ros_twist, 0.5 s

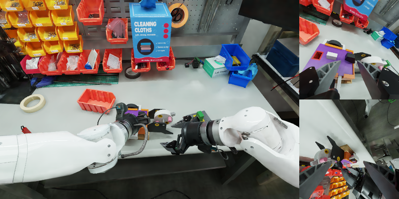R 410 -88 136, 45 57 -68, -78 62 1, 84. L 505 13 118, 72 -38 -58, -17 -91 38, 42. Camera 96 17 658, 68 -8 -73, -12 -99 0

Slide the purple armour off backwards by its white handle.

right_twist: {linear: {x: 0.000, y: 0.000, z: 0.000}, angular: {x: 0.00, y: 0.00, z: 0.00}}
right_gripper: {position: 0.084}
left_twist: {linear: {x: -0.008, y: 0.054, z: 0.019}, angular: {x: 0.43, y: -0.07, z: 0.01}}
left_gripper: {position: 0.041}
